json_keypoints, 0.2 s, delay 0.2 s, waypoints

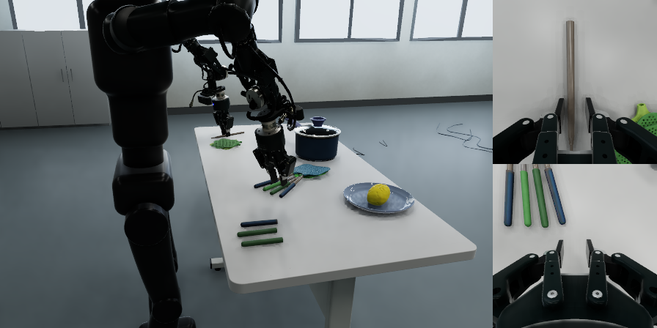R 363 -208 76, 24 17 -95, 55 -83 -1, 34. L 318 498 17, 15 6 -99, 38 -92 0, 29. Camera 69 -1220 509, 18 92 -35, 98 -19 0
{"right": {"points": [333.6, -228.9, 190.6, 348.3, -185.9, 76.3, 377.7, -230.6, 75.8]}, "left": {"points": [300.7, 490.1, 135.4, 327.6, 475.0, 16.9, 308.8, 520.2, 16.9]}}

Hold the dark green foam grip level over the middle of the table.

{"right": {"points": [300.0, -279.2, 194.2, 317.8, -238.5, 79.6, 342.6, -286.3, 79.1]}, "left": {"points": [300.9, 489.1, 134.4, 321.8, 487.0, 15.9, 314.3, 505.5, 15.9]}}
